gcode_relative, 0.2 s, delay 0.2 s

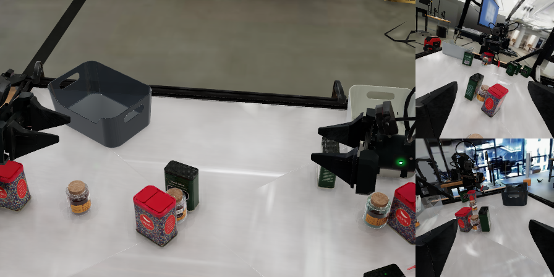R 28 -215 171, 15 98 -8, 97 -16 -16, 80. L 10 219 176, 9 -99 -6, -95 -11 29, 80. Camera -747 -124 817, 76 9 -64, 12 -99 0

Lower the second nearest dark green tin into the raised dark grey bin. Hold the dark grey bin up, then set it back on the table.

T1 G91 G1 X7.6 Y-3.5 Z-4.5 A-4.5 B3.7 C-6.3 S79.8
T2 G91 G1 X23.1 Y8.7 Z-3.1 A4.7 B1.4 C3.5 S74.4
